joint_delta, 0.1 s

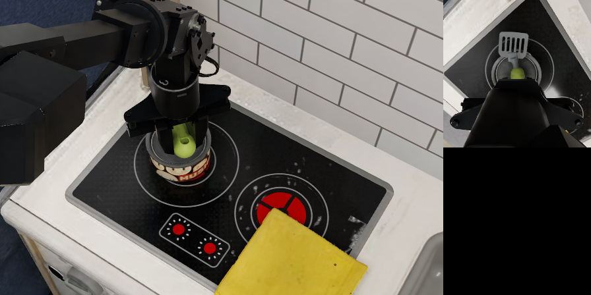R joints 10 21 19 1 50 -43, 324 57 53, 0 0 -100, 80 -61 0, 22. Camera 30 -191 635, 44 30 -84, 56 -83 0

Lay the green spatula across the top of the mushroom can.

R494507503502485493513
